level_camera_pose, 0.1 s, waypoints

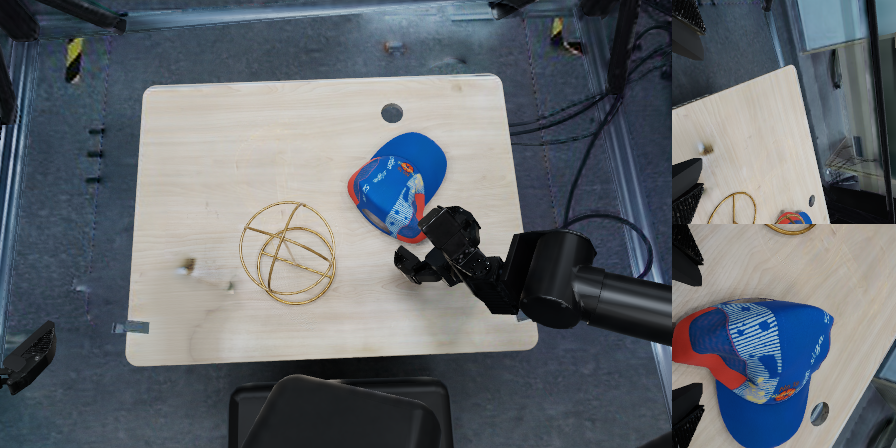R 152 939 249, -34 76 56, 74 -15 66, 82. L -440 731 80, 29 57 77, 94 0 -35, 82. Camera 1006, 0 96 27, 100 0 0
R538735312466576556574485566082 L390683270529557577594500465082

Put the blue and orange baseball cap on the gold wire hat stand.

R538735312466576555574485566082
